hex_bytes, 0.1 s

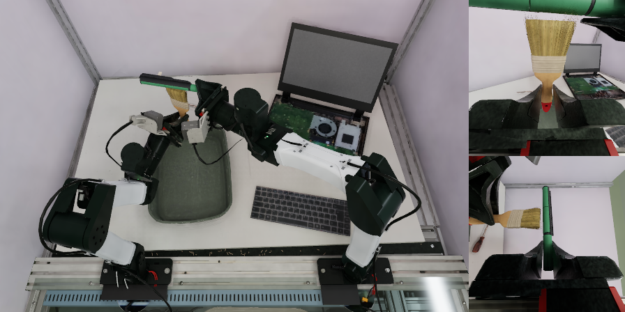R -111 608 568, -83 -1 55, 1 -100 0, 18. L -177 728 572, 44 -25 86, 88 -6 -47, 24. Camera 958, -3 86 51, 100 3 0

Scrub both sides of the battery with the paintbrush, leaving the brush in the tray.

800800800800800800FFF8008008007FE8057F7FFF
